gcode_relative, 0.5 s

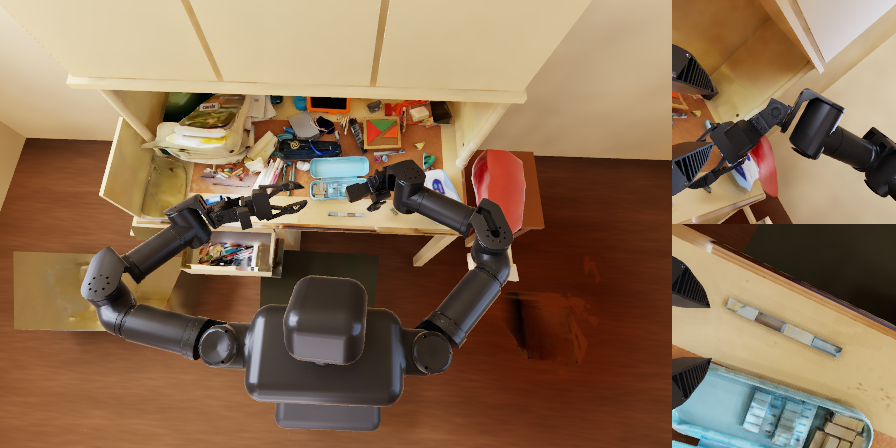R 489 -122 60, 1 18 -98, 91 40 8, 41. L 415 88 286, 30 -95 -9, -75 -18 -64, 41. Camera 27 -21 1231, 30 1 -95, 3 -100 0

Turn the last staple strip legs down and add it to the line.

T1 G91 G1 X-11.5 Y-94.9 Z-5.9 A-10.2 B0.3 C13.2 S42.3
T2 G91 G1 X0.0 Y0.0 Z0.0 A0.0 B0.0 C0.0 S42.1
